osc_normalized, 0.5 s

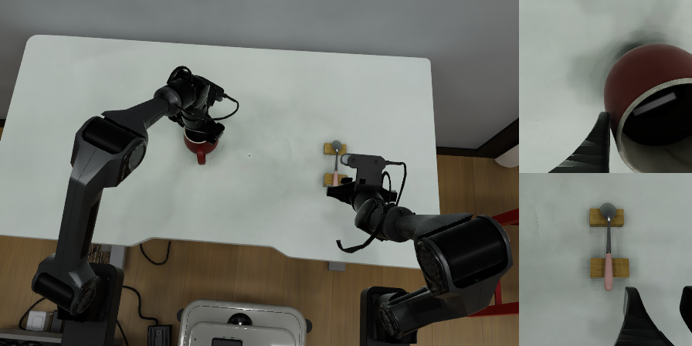R 275 -241 164, 56 -1 -83, -2 -100 0, 35. L 408 135 80, 0 0 -100, -47 -88 0, 82. Camera -26 -32 1151, 30 1 -95, 7 -100 1

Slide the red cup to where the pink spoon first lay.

[0.000, 0.000, 0.000, 0.000, 0.000, 0.000, 0.29, -0.002, -0.002, 0.116, -0.001, -0.001, -0.006, -1.00]
